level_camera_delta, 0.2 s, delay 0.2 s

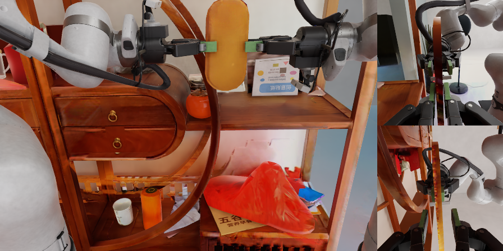R 138 92 668, -100 0 7, -7 -1 -100, 36. L 50 91 677, 100 0 -7, -7 0 -100, 10. Camera 343, -2 40 92, 100 5 0

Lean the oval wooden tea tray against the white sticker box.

R490500502500501499491 L500500500500500500490
